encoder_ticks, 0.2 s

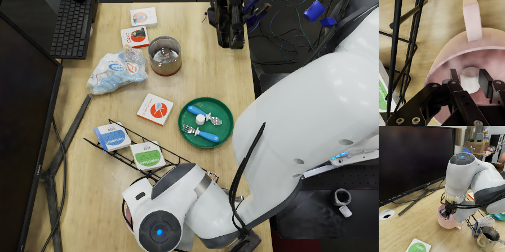R joints 28 28 -4 -120 -24 152 56, 563 213 50, 17 -17 -97, 21 97 -13, 33. Camera 454 275 851, 0 -37 -93, -100 1 0
2363,2368,1998,685,1770,3777,2682,33

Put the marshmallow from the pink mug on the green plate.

2356,2410,1995,714,1767,3812,2673,32
